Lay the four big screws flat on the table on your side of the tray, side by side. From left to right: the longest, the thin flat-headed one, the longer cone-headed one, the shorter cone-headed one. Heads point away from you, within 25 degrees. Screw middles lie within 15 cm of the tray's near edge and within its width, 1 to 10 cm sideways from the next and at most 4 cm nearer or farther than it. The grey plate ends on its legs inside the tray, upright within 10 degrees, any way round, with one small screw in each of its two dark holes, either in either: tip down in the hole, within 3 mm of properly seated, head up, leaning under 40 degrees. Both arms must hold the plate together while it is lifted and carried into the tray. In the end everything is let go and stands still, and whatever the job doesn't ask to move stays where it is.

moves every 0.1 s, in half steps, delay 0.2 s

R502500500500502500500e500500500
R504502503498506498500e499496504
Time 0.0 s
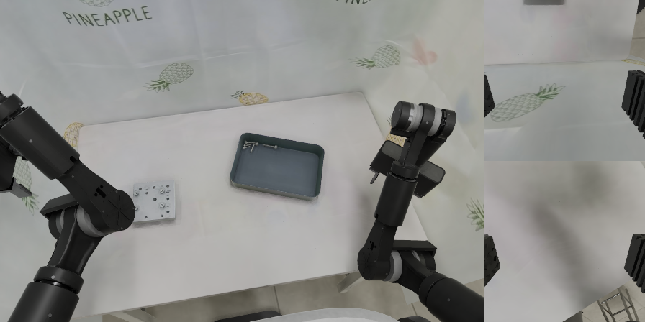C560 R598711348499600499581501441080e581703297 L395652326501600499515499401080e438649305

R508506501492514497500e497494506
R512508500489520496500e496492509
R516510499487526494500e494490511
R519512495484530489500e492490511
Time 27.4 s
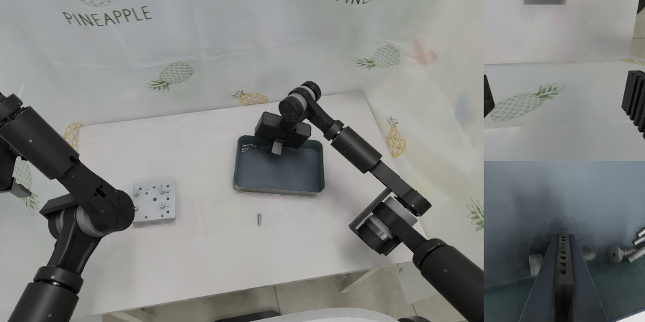C560 R521733391472596504405472513000e593683323 L395652326501600499515499401080e438649305

R499504484e513504498
R500504490e514500502
R504492499
R502484500
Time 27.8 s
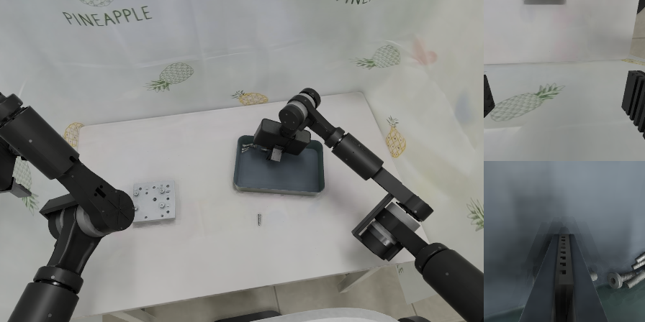C560 R521735387473596503405473513000e594685322 L395652326501600499515499401080e438649305

R497488506505484497517
R494492509511466494517
R494492513516448493508
R494492513518436491500
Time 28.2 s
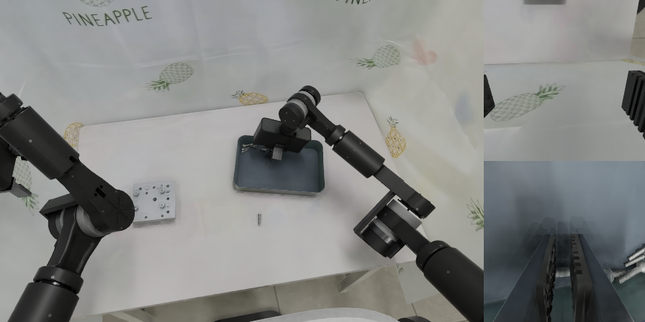C560 R521732388474597504403474499017e595683323 L395652326501600499515499401080e438649305

R493492515520434489500
R493492515518432489500
R496492513516434489500
R494490513516434491500
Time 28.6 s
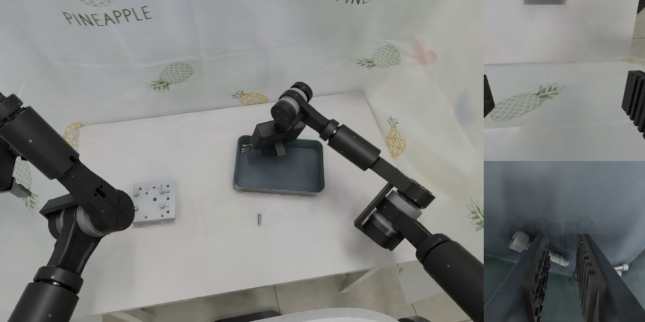C560 R519731390479598505417484447017e593677327 L395652326501600499515499401080e438649305

R494492513514442490500
R496492513512450492500
R494494509507464495500
R497496508505478495500
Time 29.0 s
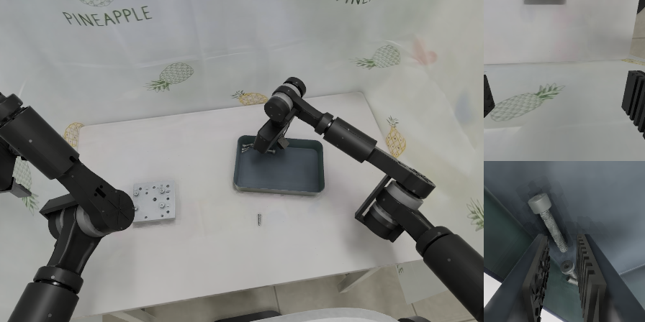C560 R518729393483598506449496414017e591672330 L395652326501600499515499401080e438649305

R497498504503488496500
R498498502502494498500
hold
hold
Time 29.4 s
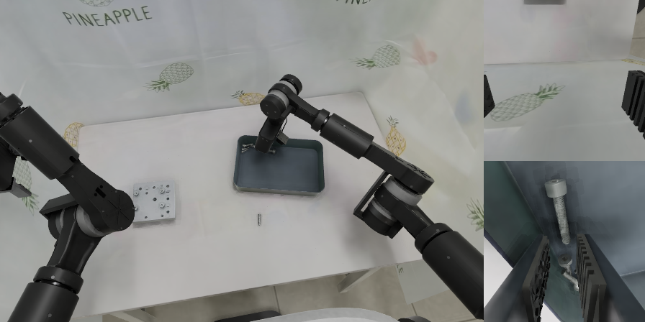C560 R517729394484599507459500409017e590670331 L395652326501600499515499401080e438649305

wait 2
R509506497500490500500
R518514493500480500500
R518522493500480500500
R515528495498484500500
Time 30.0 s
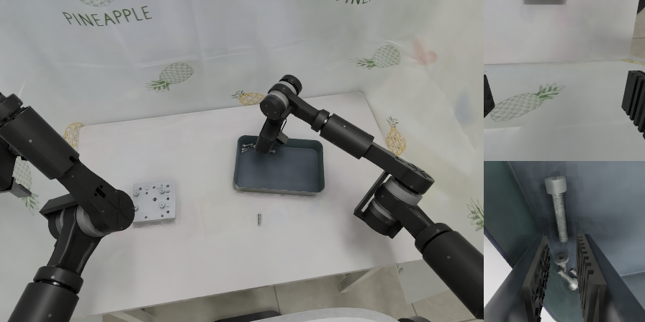C560 R518730394484598506467500406017e591671331 L395652326501600499515499401080e438649305

R507524497498492500500
R500518500
R500510500
R500506500
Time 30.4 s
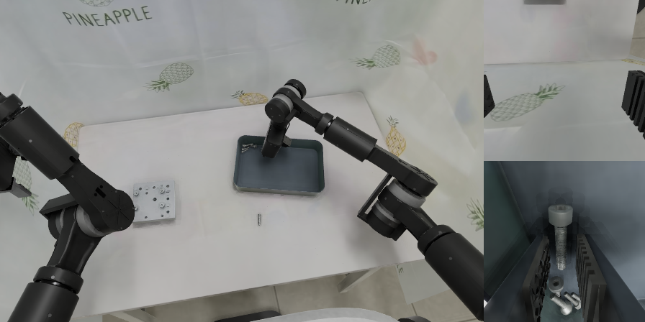C560 R520734393483598504474499403017e593672330 L395652326501600499515499401080e438649305

R500504500500500500489e493510493
R500502500500500500489e495510493
R497502495
hold
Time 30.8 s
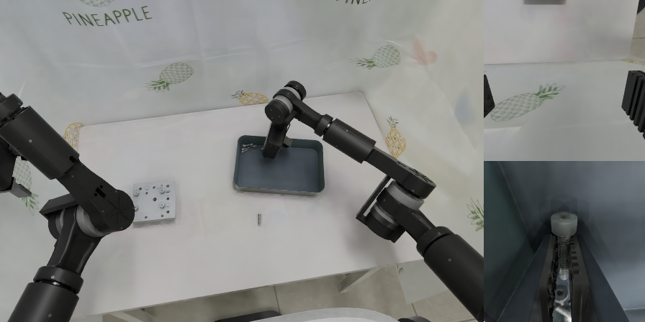C560 R520735394483599504474500404006e592673329 L395652326501600499515499401080e438649305

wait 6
R500482500500494500500
R498464500500486498500
R495446483503466496500
R490432464503450494500
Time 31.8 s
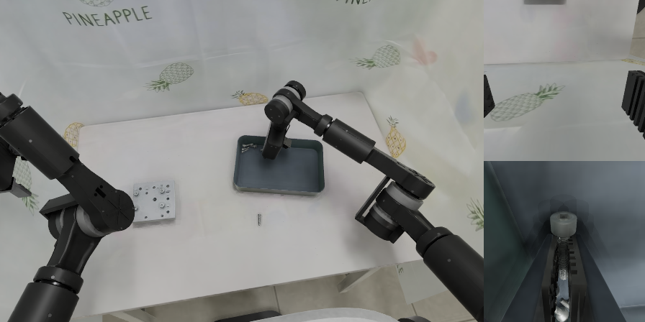C560 R520732392484599503479499402006e592672330 L395652326501600499515499401080e438649305

R482452440503442494500
R478474419503436494500
R476488408501436496500e493524484
R476492408498436498500e487526481
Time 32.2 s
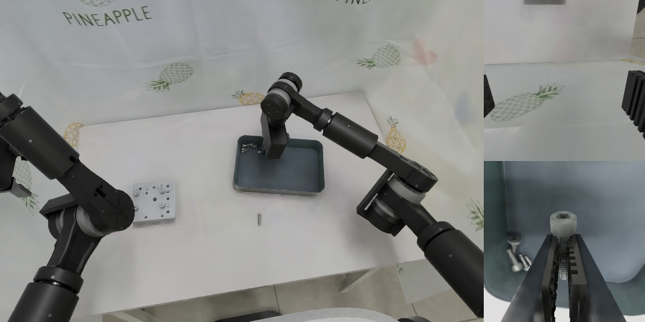C560 R516722379488599498523501403006e592670331 L395652326501600499515499401080e438649305

R474494406498434498500
R474492406498434498500
R476492406498434500500
R476492406496434501500
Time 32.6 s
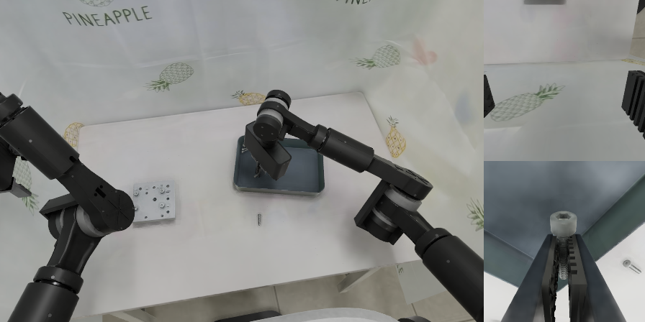C560 R512720360493599492568499426006e590674328 L395652326501600499515499401080e438649305

R476496408496436501500
R475498410495436503500
R483532436495442503500
R490564466495450503500e490524478
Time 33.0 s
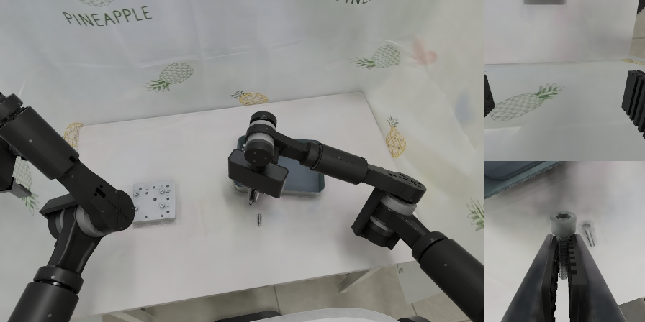C560 R506720338497599485597499474006e587676325 L395652326501600499515499401080e438649305

R499566484496466501500e493524481
R501556494498482500500
R502540498498492500500
R502524500
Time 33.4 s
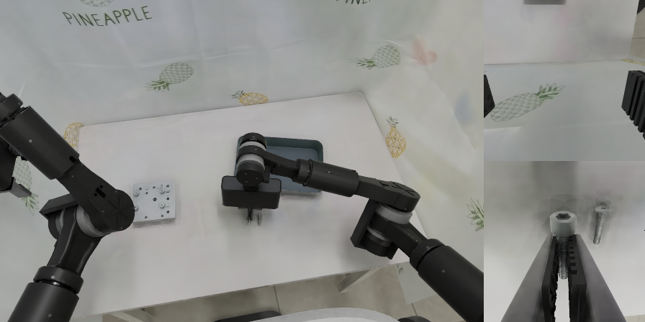C560 R506731335500598482600500497006e586679323 L395652326501600499515499401080e438649305

R500514500
R500508500
R500504500500500500507
R500502500500500500507
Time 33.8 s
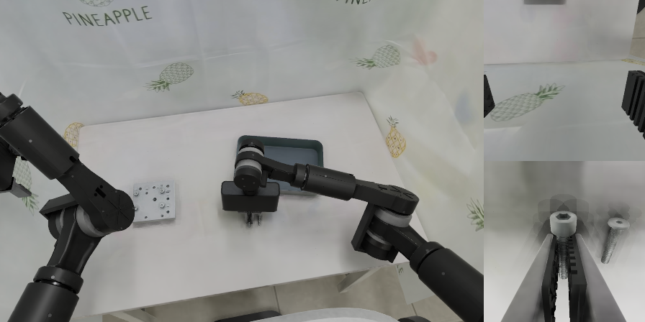C560 R505735335500598481600500498006e586681322 L395652326501600499515499401080e438649305

hold
hold
hold
hold
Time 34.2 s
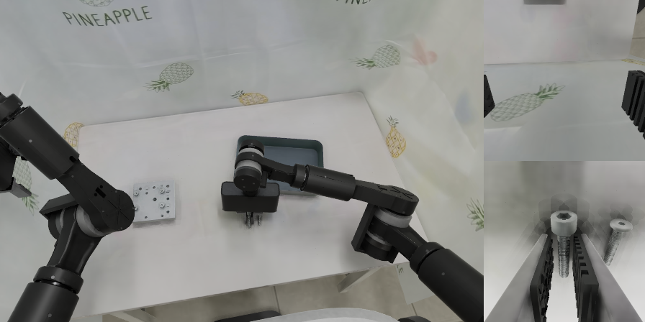C560 R505735335500598481600500498013e586680322 L395652326501600499515499401080e438649305

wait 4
R500478502502498502500
R500456502505498505500
R500436536512496514487
R500424567517494521487
R506454605520494522500
R507488631522492524500
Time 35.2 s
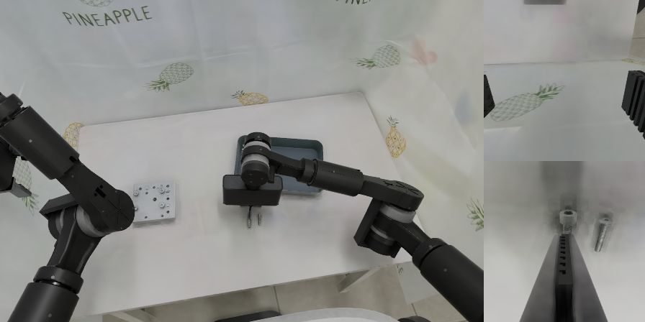C560 R505724341491599489600509502000e590678325 L395652326501600499515499401080e438649305

R512500640522494522500
R512504638521496520500e530506501
R511504630519498518500e516506499
R505504619515498519500
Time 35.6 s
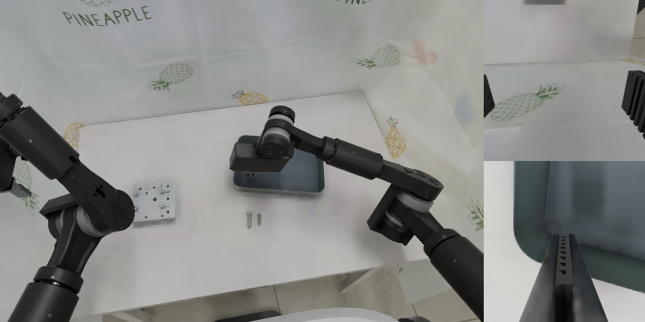C560 R506722371474596505596526512000e598675329 L395652326501600499515499401080e438649305

R503512596512498512500
R503518574507500505500
R495520540
R493520517e475510490
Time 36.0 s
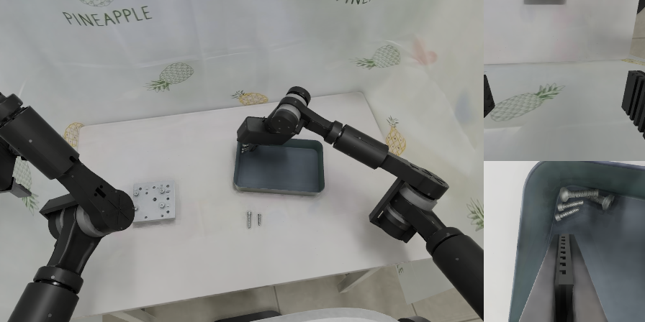C560 R507725392464592513593534516000e599675329 L395652326501600499515499401080e438649305

R493516505e480516486
R492510499
R496504497
hold
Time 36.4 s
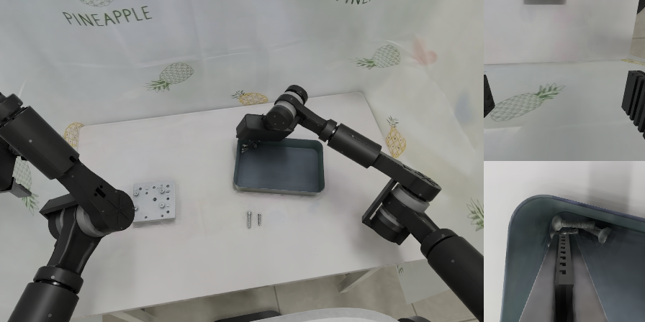C560 R505728394464592513593534516000e596675329 L395652326501600499515499401080e438649305

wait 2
R496510509
R493520519500502500500
R492518513
R491516505
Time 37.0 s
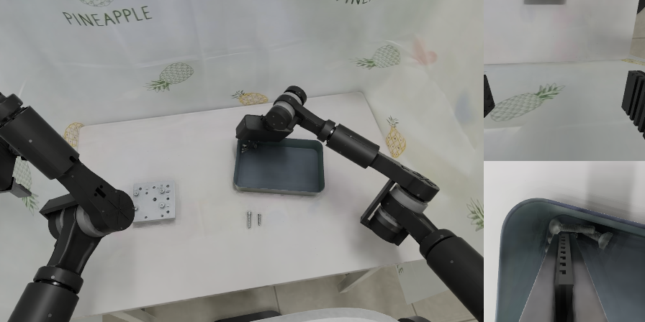C560 R505730396464592513593534515000e594675328 L395652326501600499515499401080e438649305

R494512501
R496508501
R500506500
R505506497
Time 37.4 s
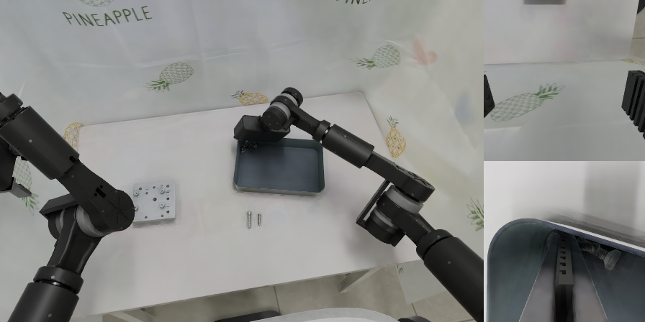C560 R504733397464592514593534515000e592675328 L395652326501600499515499401080e438649305

R505508497
R505508497
R502506498
R502504500e497510493
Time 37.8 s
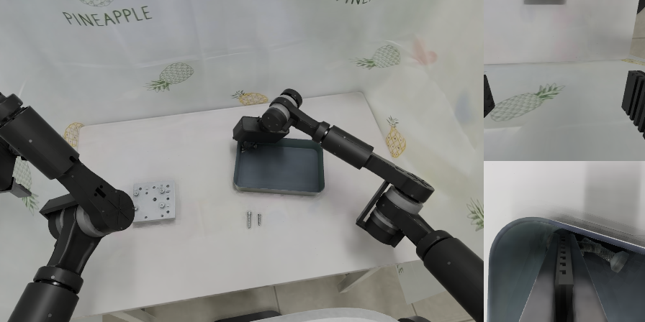C560 R503733397463592514592535516000e592676328 L395652326501600499515499401080e438649305

R514502499e509514494
R525504494
R533504496
R534504494
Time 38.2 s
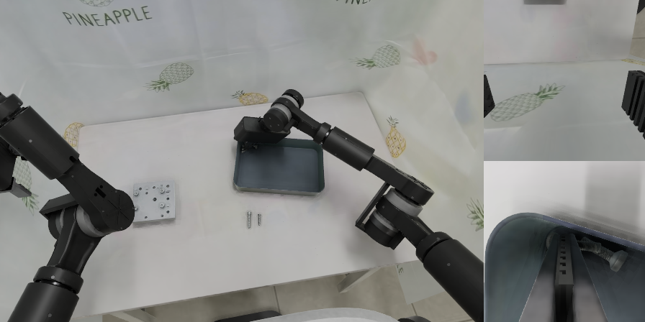C560 R505733396463592514592535516000e594678327 L395652326501600499515499401080e438649305

R524506482
R513508472
R510510467
R508508469
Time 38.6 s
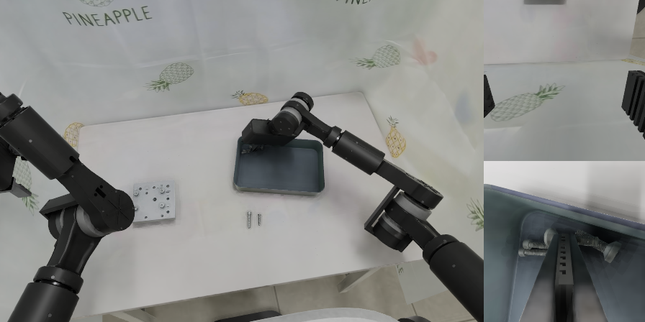C560 R510733393463592514592535516000e599681325 L395652326501600499515499401080e438649305

R504506476
R503502484e502518486
R501494492e498512489
R497484495
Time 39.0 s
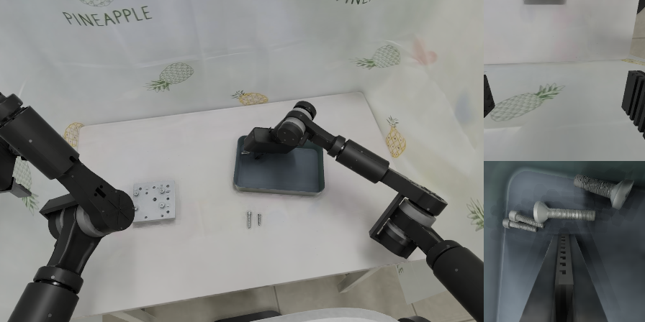C560 R512735388464592514593534515000e602684323 L395652326501600499515499401080e438649305

R504482501491512503500
R510482502486526501500
R511480504482532501500
R509480504478534500500
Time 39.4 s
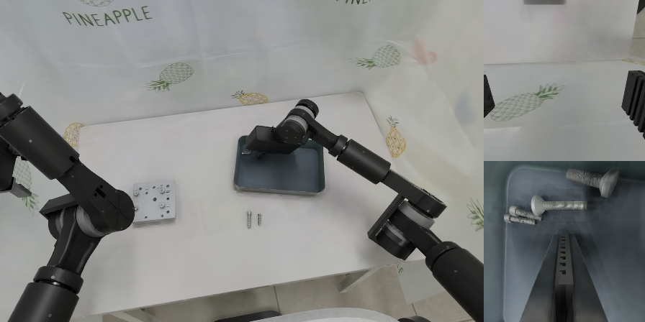C560 R513732387465593512594535504000e601684323 L395652326501600499515499401080e438649305

R506484503484524501500
R502488502492512501500
R504494503496508499500
R502494500
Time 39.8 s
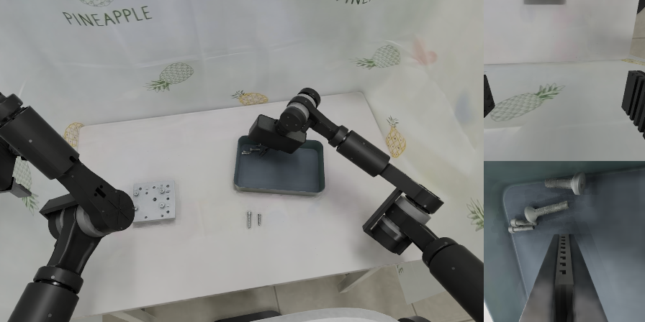C560 R515729388467594506592534482000e599682325 L395652326501600499515499401080e438649305

hold
hold
hold
hold
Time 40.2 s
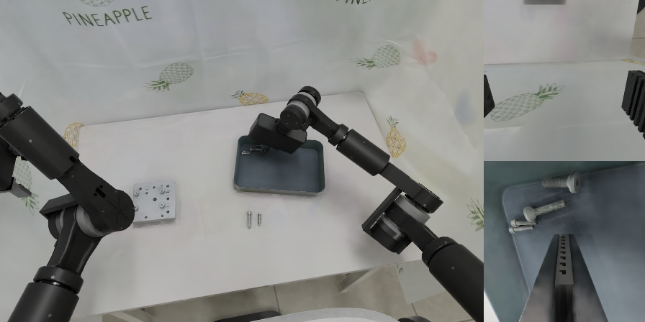C560 R516729388467594506592534480000e598681325 L395652326501600499515499401080e438649305

R499502516498502500500
R500504533
R499510538
R495516538
R494516521
R495514505
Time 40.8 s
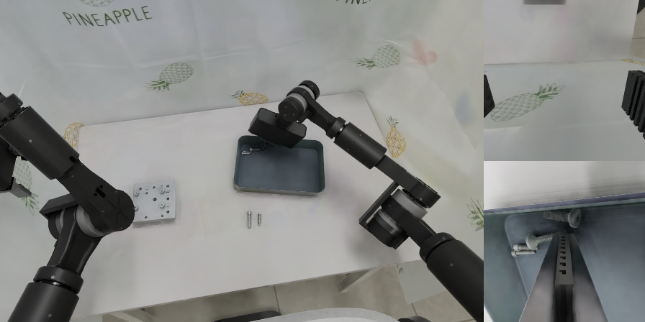C560 R515731395467594506592534479000e596678327 L395652326501600499515499401080e438649305

R494510499
R496508499
R500506500
R504508499
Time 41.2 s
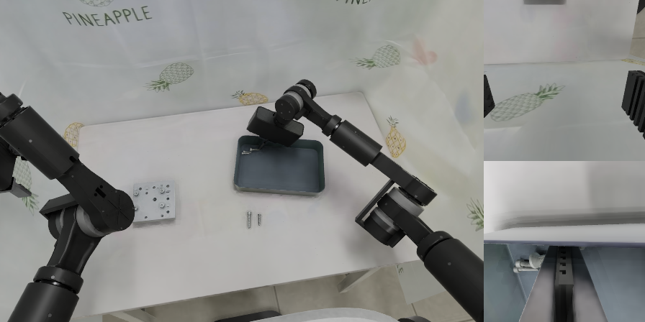C560 R514732396467594506592534479000e594677327 L395652326501600499515499401080e438649305

R507510497
R507510497
R505508497
R502506498
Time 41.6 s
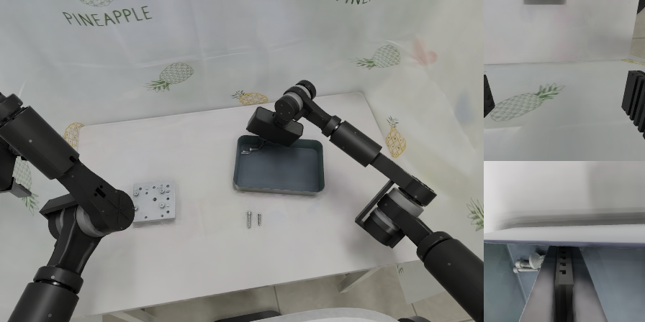C560 R514733397466594507592534480000e594678327 L395652326501600499515499401080e438649305

R511504496
R522506492
R530506493
R532506493
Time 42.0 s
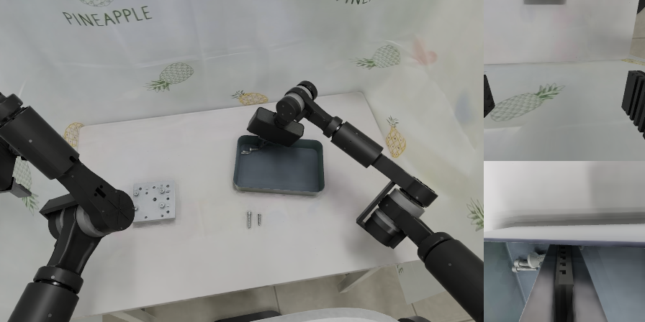C560 R515733396466594507592535481000e596679327 L395652326501600499515499401080e438649305

R534506492
R534506492
R530504493
R528502491
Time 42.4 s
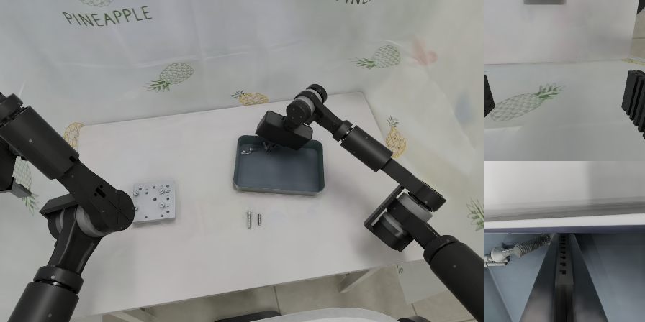C560 R522734394467594506592534480000e602682325 L395652326501600499515499401080e438649305

R515502482e513522484
R502502478e503524482
R494502479
R496500487
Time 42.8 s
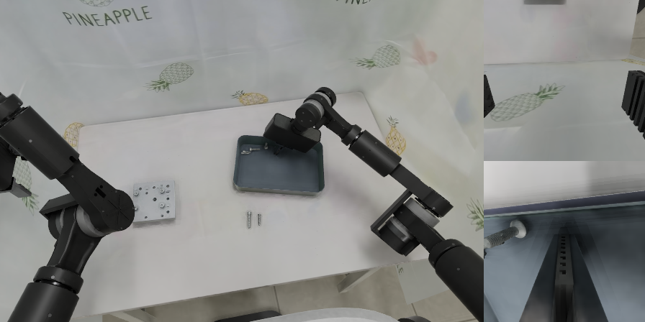C560 R527735391467594506592533479000e605685323 L395652326501600499515499401080e438649305

R499492494
R500484498
R504482501
R508480499
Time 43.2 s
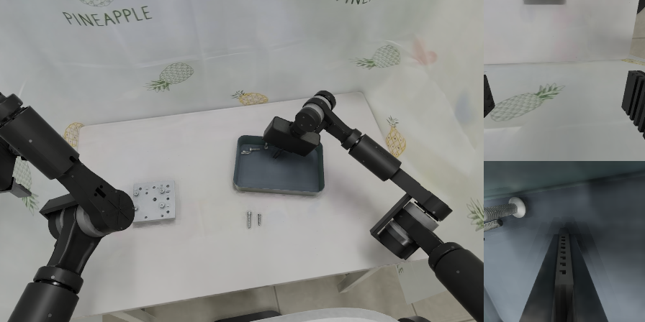C560 R526734389467594506592533480000e605686322 L395652326501600499515499401080e438649305

R508484499
R506488499
R504492499
R504494501
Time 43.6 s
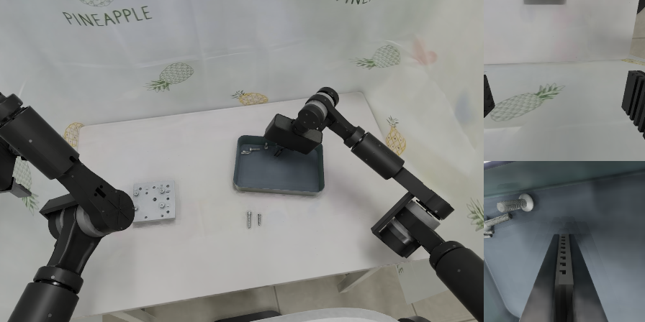C560 R527730388467594506592533480000e606686323 L395652326501600499515499401080e438649305

hold
hold
hold
hold
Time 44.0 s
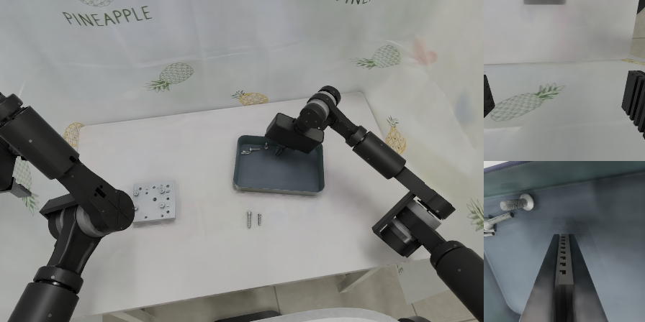C560 R527729388467594506592534480000e607686322 L395652326501600499515499401080e438649305

R492500501513502494515
R484502501526502488515
R478504498540498479506
R476504498552498473500
R474506495554498469500
R474508495553500467500
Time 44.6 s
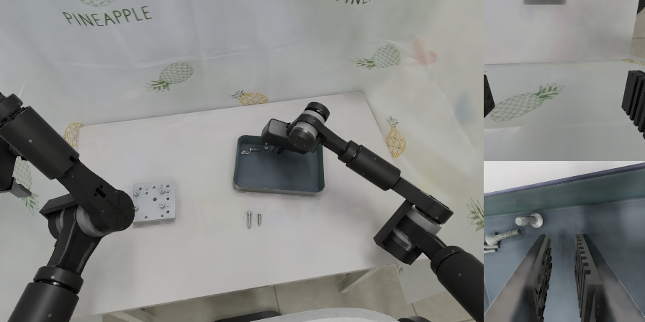C560 R525728391482592535596524487015e605689319 L395652326501600499515499401080e438649305

R475504493542500469500
R475508492533498473500
R481504495524498482500
R489504496514500488500
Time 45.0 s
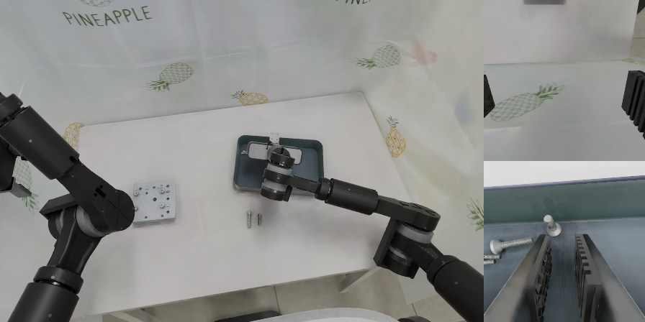C560 R520728391501576565599506492015e600691316 L395652326501600499515499401080e438649305

R492502499507500493500
R494502499
hold
hold
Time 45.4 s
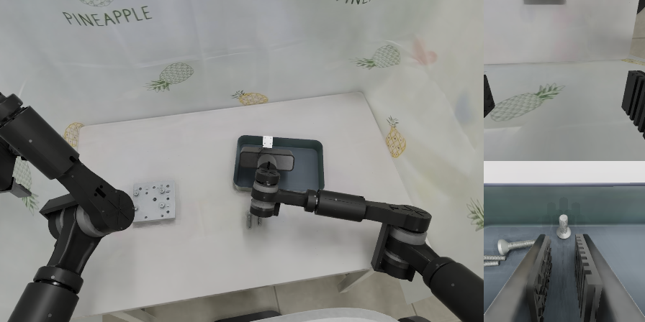C560 R519729390505572569600501492015e596692315 L395652326501600499515499401080e438649305

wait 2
R501504514502502500500
R503508531
R503512527
R502514521
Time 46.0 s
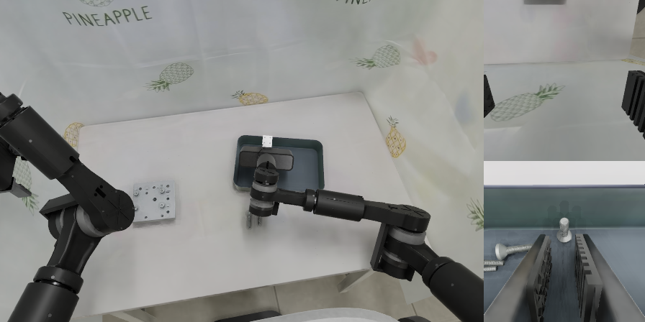C560 R519731394506571570600501491015e596691315 L395652326501600499515499401080e438649305

R502512513
R501506506
R500502502500500500491
R500500500500500500491
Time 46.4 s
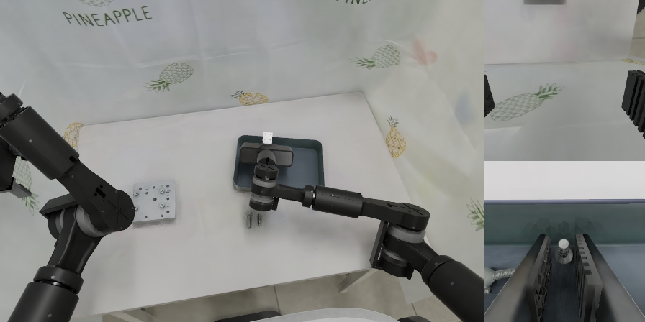C560 R519733397506571570600501491010e595690316 L395652326501600499515499401080e438649305

hold
hold
hold
hold
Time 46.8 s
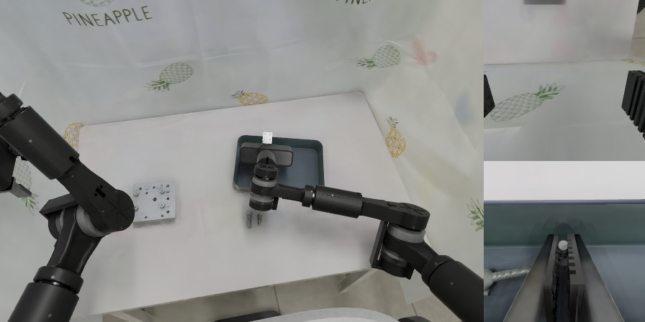C560 R519733397506571570600501491005e595690316 L395652326501600499515499401080e438649305

R500500500500500500506
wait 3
R501480496
R499460494
R500442478500512512500
R505430462499526526500
R503442450501536541500
R504458446502544547500
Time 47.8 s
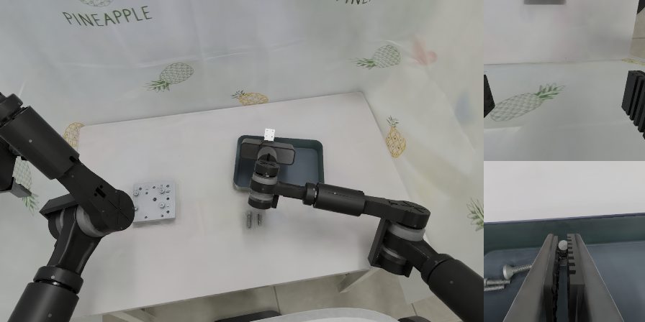C560 R520721392507572569598510481005e595691315 L395652326501600499515499401080e438649305

R506476442499546549500e493526470
R504488442497546548500e495526469
R506496444498546544500
R506502442500548547500
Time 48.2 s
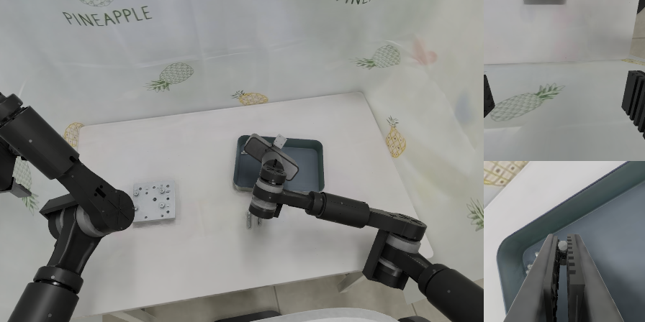C560 R522714381505573568575543449005e593697308 L395652326501600499515499401080e438649305

R503508440498548546500
R504510442498548546500e492528454
R504508442498548546500e497524459
R504502446498546546500
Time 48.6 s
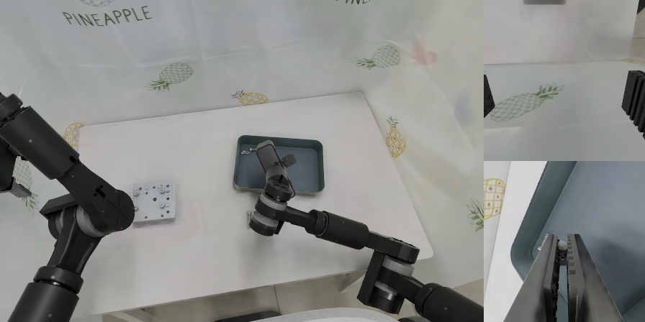C560 R523714369504574567530563428005e590704297 L395652326501600499515499401080e438649305

R507506446498550546500
R506510444498550544500
R502510441496548544500e496518455
R504508442496550546500e501514462
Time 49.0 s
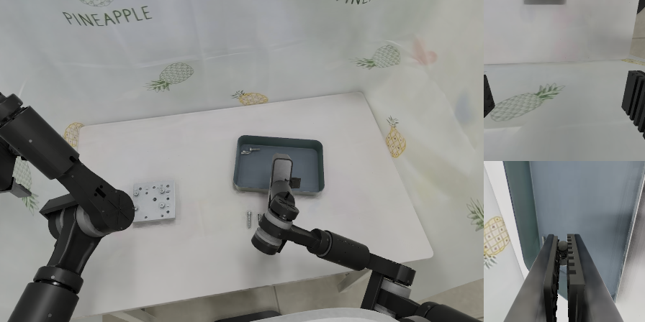C560 R525714358504575566479565427005e588709286 L395652326501600499515499401080e438649305

R505502448501550543500
R508508445497550542500
R505510440496548544500e496514444
R507512440496550544500e504512452
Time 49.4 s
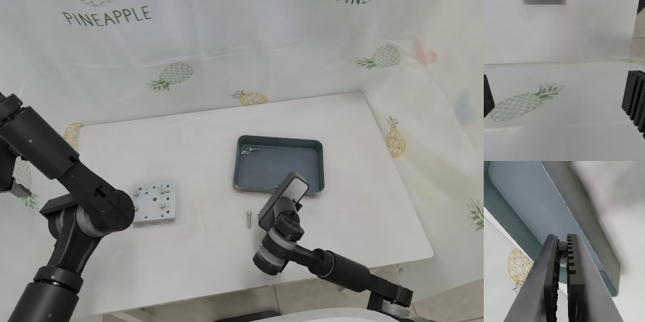C560 R526715347503577564432549445005e586713274 L395652326501600499515499401080e438649305

R506522456497550540500
R502536464497550542500
R500554476495546538500e519512453
R502566486496542534500e529512475
